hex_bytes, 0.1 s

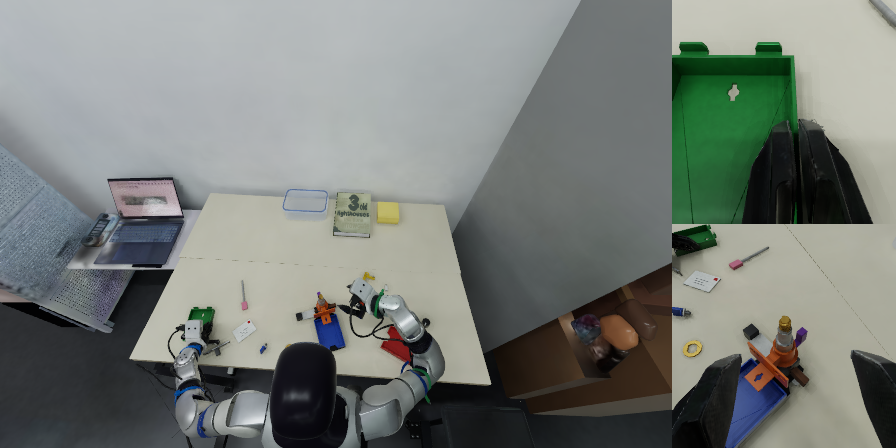R 11 804 348, -77 50 40, 45 -1 89, 60. L -478 1006 336, -1 50 87, 100 0 1, 2. Camera 1021, -2 79 62, 100 2 0

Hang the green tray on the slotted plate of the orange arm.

7FF7DF80B7B580C73942E85C84F7C67BB7EB814FFF
